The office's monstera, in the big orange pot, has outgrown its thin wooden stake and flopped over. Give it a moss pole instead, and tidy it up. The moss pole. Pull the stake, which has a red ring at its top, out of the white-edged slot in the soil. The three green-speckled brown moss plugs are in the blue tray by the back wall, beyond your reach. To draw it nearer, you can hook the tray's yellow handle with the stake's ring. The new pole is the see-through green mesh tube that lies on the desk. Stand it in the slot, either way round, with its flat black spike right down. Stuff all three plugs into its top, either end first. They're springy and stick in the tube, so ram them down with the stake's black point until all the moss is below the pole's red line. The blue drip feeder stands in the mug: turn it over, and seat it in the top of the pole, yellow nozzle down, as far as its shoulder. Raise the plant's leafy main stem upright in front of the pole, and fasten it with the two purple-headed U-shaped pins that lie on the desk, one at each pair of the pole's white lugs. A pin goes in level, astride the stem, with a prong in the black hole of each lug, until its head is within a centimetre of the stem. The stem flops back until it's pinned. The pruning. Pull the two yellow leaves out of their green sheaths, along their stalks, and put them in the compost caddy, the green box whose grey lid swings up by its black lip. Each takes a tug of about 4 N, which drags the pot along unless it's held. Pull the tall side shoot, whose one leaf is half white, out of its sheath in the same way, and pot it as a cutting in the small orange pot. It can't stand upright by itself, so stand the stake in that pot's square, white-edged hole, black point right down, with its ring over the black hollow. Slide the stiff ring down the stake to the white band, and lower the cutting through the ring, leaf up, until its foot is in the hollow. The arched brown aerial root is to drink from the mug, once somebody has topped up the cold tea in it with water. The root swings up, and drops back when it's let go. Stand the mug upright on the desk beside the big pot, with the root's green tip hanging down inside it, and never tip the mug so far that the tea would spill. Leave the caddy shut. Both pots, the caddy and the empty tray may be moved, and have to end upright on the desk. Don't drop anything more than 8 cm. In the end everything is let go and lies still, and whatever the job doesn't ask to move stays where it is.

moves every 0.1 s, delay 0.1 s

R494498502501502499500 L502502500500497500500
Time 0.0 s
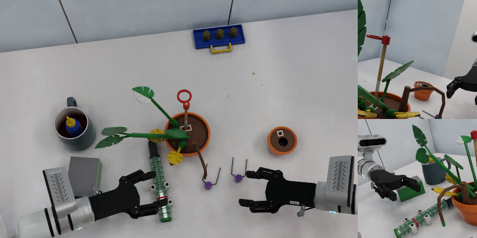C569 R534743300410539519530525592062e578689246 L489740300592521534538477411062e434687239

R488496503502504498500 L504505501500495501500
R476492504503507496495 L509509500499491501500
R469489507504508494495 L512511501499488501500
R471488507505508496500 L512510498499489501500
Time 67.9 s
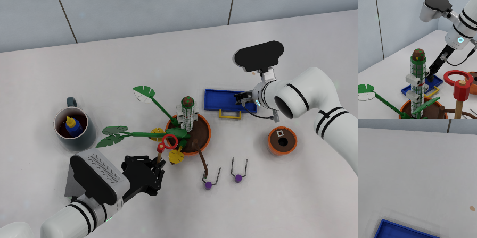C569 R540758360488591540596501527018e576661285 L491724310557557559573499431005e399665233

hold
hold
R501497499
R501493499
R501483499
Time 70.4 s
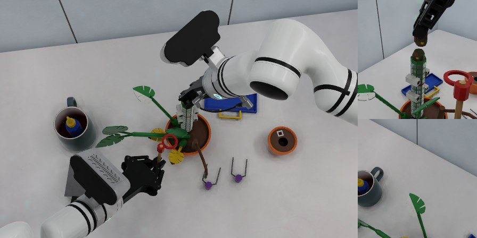C569 R504703338470590531572500570018e577637293 L491724310557557559573499431005e399665233

R497499499
R498499500
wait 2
R499500501
R499501501501499500490
R499503501
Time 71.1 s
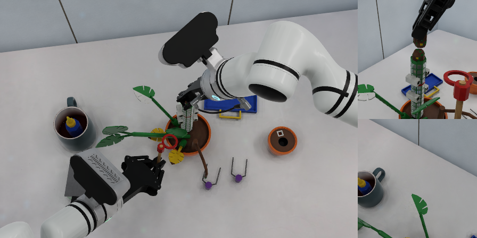C569 R503703338470590531571500570018e577637293 L491724310557557559573499431005e399665233

R499505500501499501490
R499504499
R500504499
R500505499
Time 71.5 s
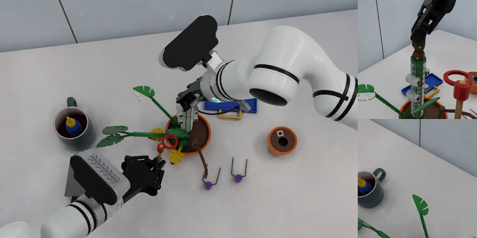C569 R503705338469590532571499571018e577638293 L491724310557557559573499431005e399665233

R501505499
R501504499
R501505500
R501506499
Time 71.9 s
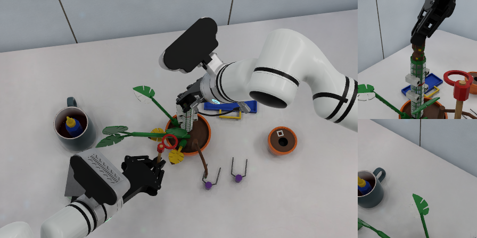C569 R503706338469589532571499571018e578639293 L491724310557557559573499431005e399665233

R501507499
R501507499
R501507499
R501505499
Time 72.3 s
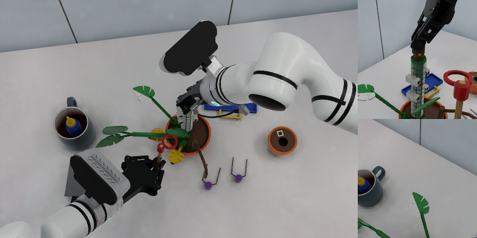C569 R503708338469589532571499571018e578640292 L491724310557557559573499431005e399665233

R501505499
R501506499
R502507499
R502505500
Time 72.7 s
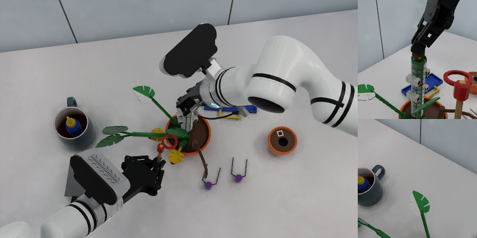C569 R503710338469589532571499571018e578641292 L491724310557557559573499431005e399665233

R501505499
R501506499
R502506499
R502506498
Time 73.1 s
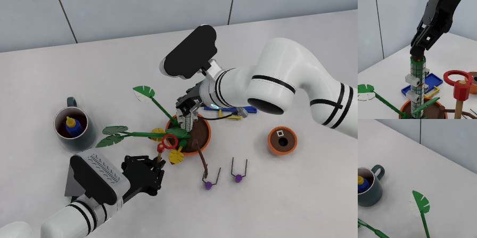C569 R503711338468589532571499571018e578642292 L491724310557557559573499431005e399665233

R502506498
R502505498
R502503499
R501502499
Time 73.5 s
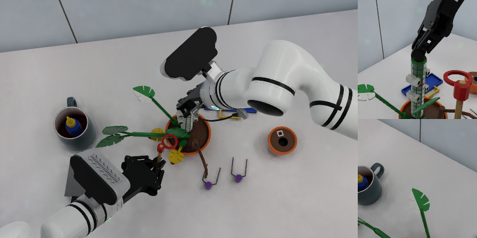C569 R503712338469589532571499571018e578642292 L491724310557557559573499431005e399665233

R501502499
R501502499
R501502499
R501502499
R501502499
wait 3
R500500500500499500514
R500500500500499500509
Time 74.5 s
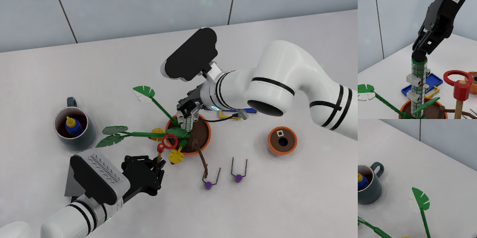C569 R503712338469589532570499571019e578643292 L491724310557557559573499431005e399665233

R500500500500500500507
R499498501
R499498501
R499498501
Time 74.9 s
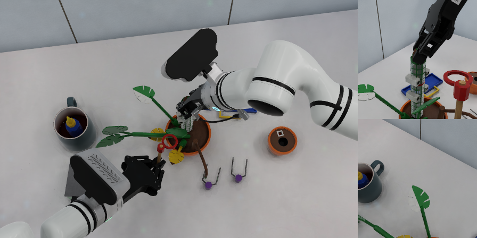C569 R503712337469590531570500571027e579642292 L491724310557557559573499431005e399666233

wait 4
R501494500
R502489499
R506481496500499501500 L506495501501497501495
R510476495 L511490503502495502495
R521485494499495503500 L521481505503494501495
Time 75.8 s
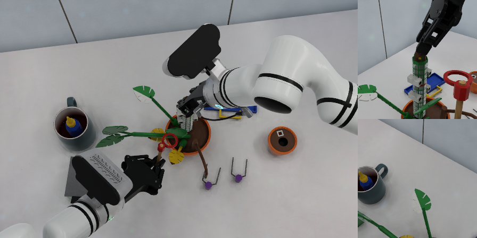C569 R505705336467589531569500572027e583641291 L492722311554557562575502434005e403669233

R528497492499492505500 L524476507503492501495
R531504494498495505500 L525475506503492501495
R530509492499494506500 L523474508503495500495
R532514489500492507500 L520471511502496500495
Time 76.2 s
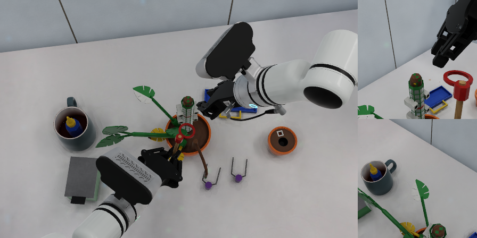C569 R514704333456586526558505581027e595642285 L500713314545556569581506442005e414678237

R536520487499492507500 L518469513502497501495
R524513492499496505500 L515479507
R521516491500497504500 L511480508500502499495
R521520487503492506500 L505476513499503498495
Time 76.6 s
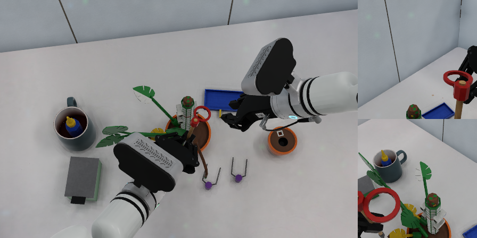C569 R524709329447582523548507587027e607648275 L505704318543556571583507444005e421678247

R527527483502492507500 L505470516500505498495
R519519489500497505500 L503482510499504500495
R514520487502497505500 L501483514500506499495
R512523485505494505500 L500481518501508497495
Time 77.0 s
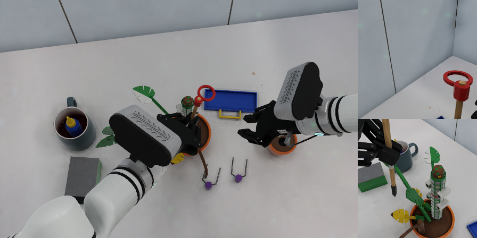C569 R531717325439576521537504593027e613655264 L507695324550555567578504438005e418671254

R515528481503495505500 L497479521502507496495
R510519488502497504500e500519478 L497486514500505497495
R506513491500499503500 L498490514502504497495
R503510493501499502500 L499492514503505496495
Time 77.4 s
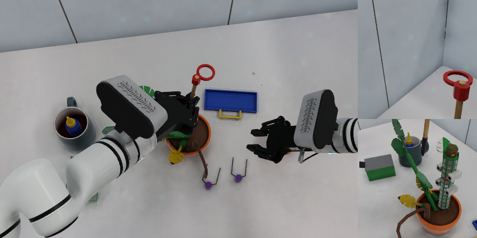C569 R536725320434572520531502595027e614661255 L507688330558550564573502431005e412664257

R502508494501499502500 L499493513503504496495
R502506496 L498494511502502497495
R501505496500499501500 L499496508502502498495
R501505497 L499497507501502498495
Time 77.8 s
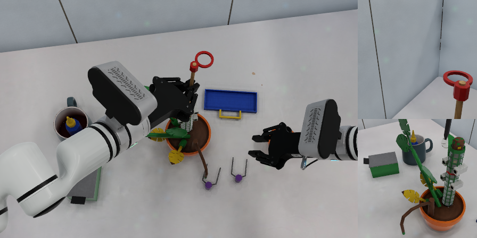C569 R537727318433571520529500596027e614663253 L506685335564545563570502428005e409661256

R501504497 L500498505
R500502498 L500498504501501499495
L501499504502501499495
L499500505502501498495
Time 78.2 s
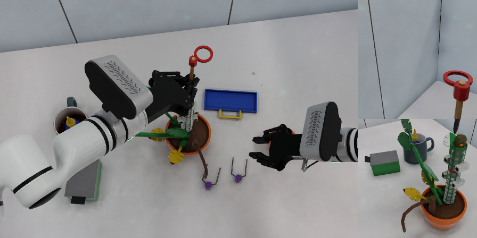C569 R537728318433571520529500596027e614664252 L506684337565543562568502427005e408660256

L500500505
L499500504501500499495
hold
hold
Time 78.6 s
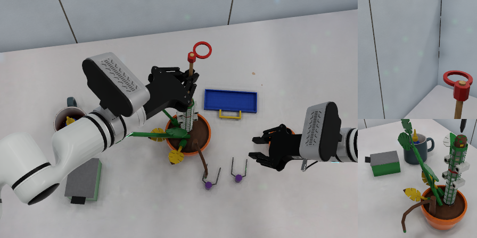C569 R537728318432571520529500596027e614664252 L506684338567541563568502427005e408660256

hold
hold
L500502500
L500503501
L499507502
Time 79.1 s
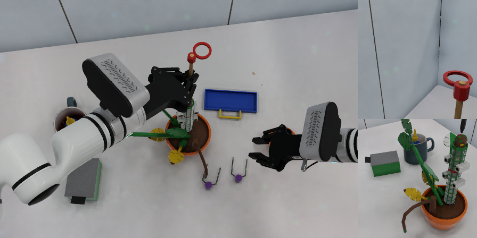C569 R537728317432571520529501596027e614664252 L506685338567541563568502427005e408660256

L499510502
L499512501
L499513500
L499517499
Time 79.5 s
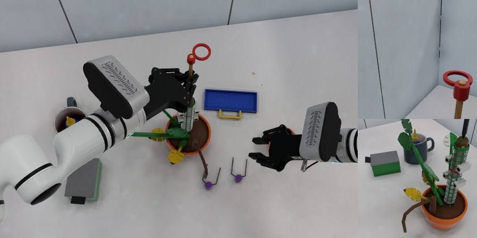C569 R537728317432571520529501596027e614664252 L506688339567540563568502426005e408661255

L499518499
L499521499
L499522500
L499522499
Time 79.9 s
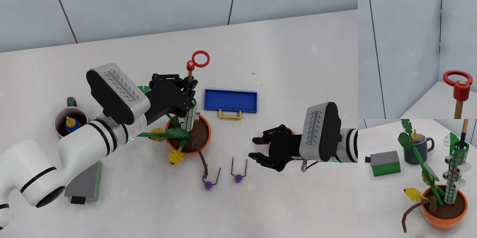C569 R537728317432571520529501596027e614664252 L506695339567540563568503426005e409664253

L500520499
L499514499
L499512499
L500513499
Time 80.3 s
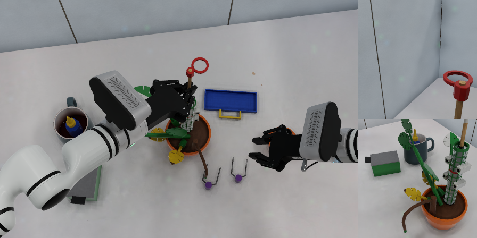C569 R537728317432571520529501596027e614664252 L506700340567540563568503426005e410666252

L500513498
L500509498
L499508499
L499510499
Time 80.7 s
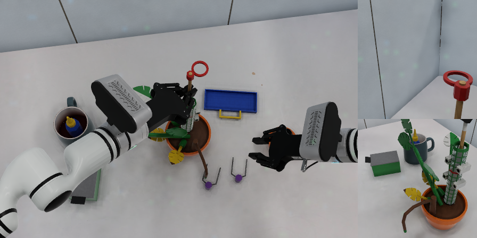C569 R537728317432571520529501596027e614664252 L506703340567540563568502427005e410667252

L499511499
L500509499
L499508498
L500505498
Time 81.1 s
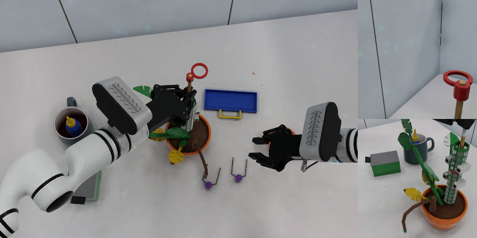C569 R537728317432571520529501596027e614664252 L506705340567540563568502427005e411667252

L499505498
L499505498
L499504498
L499504498
L499503499
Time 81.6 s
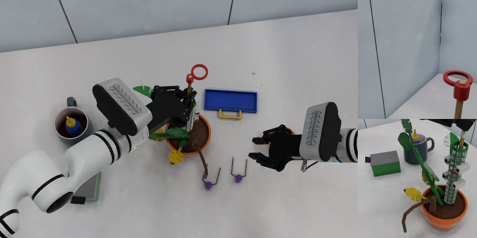C569 R537728317432571520529501596027e614664252 L506705339567540563568502426005e411667252

L499503500
L499503500
L500503499
L500503499
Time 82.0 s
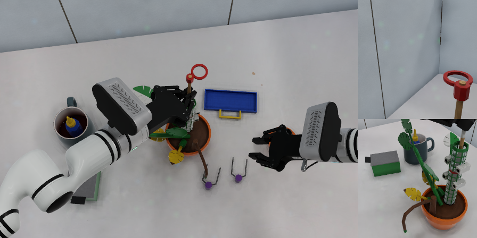C569 R537728317432571520529501596027e614664253 L506705339567540563568502427005e410667252

L499503499
L499503499
L499503499
R499499500500498502500 L499497499
R498498500500496504500 L499492499
R495495500500493507500 L500477500
R492492499499489510500 L501463501
R488488496499487511500 L503457501
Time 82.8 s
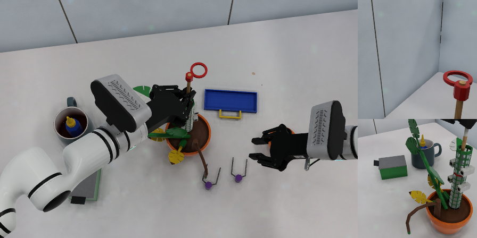C569 R537728317425565512519503598027e611665256 L506698339567541562568501427005e409665253

R484484494500486512500 L502461500501501501495
R488488495500491508500 L502471500
R483484491501491508500 L509474492498502503495
R478478485502487511500 L516471484493502505495
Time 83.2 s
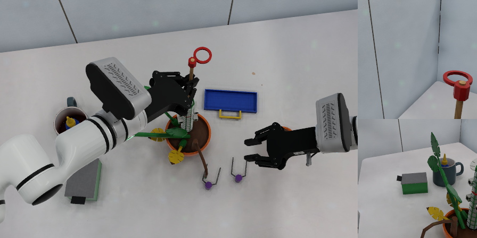C569 R531723314417555500503505600027e606666263 L507688337566545560568500427005e409658258

R475475481502487511500 L521471480494507504495
R475475481502488510500 L518483479494511504495
R481481485502491507500 L510490485494508503495
R486486490502494505500 L504496487496511499495
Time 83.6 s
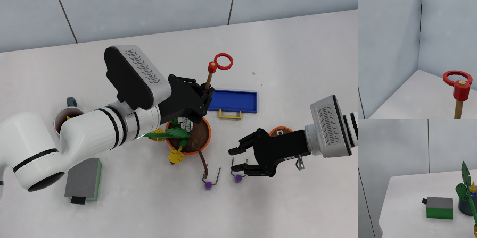C569 R523714306412545487487503599027e603666266 L514681329569555548559495420005e409649264

R489488490502495505500 L500504484497515496495
R493492494501497503500 L495516483496515494495
R497495498 L495522481498515493495
R499497501 L498515487497508494495
